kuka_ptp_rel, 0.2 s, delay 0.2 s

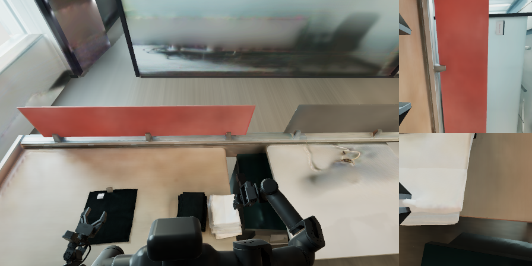R joints -24 -64 32 -100 -142 71 -66, 323 -300 133, -2 18 -98, 8 -98 -18, 9. L joints 45 20 32 -106 38 -21 -38, 295 442 213, 97 -25 1, -25 -97 0, 82. Camera -54 -57 1277, 63 -3 -78, -3 -100 2

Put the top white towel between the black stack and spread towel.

R: PTP_REL {A1 -7.78, A2 -2.90, A3 4.74, A4 -5.54, A5 -11.15, A6 -6.01, A7 -5.70}
R: GRIP(0.0)
L: GRIP(80.8)
